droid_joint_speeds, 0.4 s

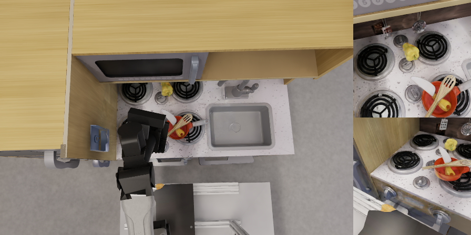R joints 5 73 66 -40 14 15, 326 -1 204, 67 -19 -72, -27 -96 0, 58. Camera 225 -72 995, 18 -1 -98, -6 -100 0

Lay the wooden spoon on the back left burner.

[0.03, 0.21, -0.11, -0.02, 0.26, 0.59, 0.33]
